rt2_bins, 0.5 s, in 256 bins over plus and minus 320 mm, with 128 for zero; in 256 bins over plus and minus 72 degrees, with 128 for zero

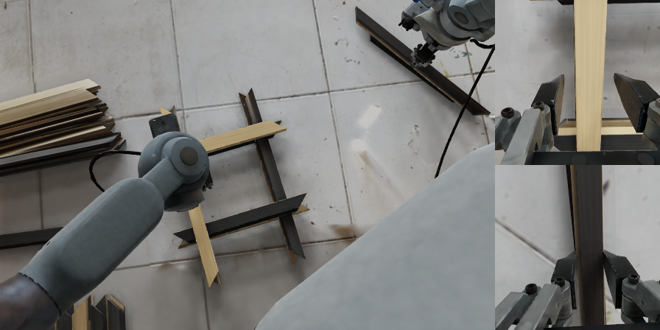R 308 -523 28, 9 2 -100, 19 -98 0, 23. L 358 2 71, 9 -3 -100, -34 -94 0, 44. Camera 113 50 1188, 19 -14 -97, -60 -80 0

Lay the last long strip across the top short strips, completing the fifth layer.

0 128 128 133 128 128 128 255 128 129 131 128 128 128 139
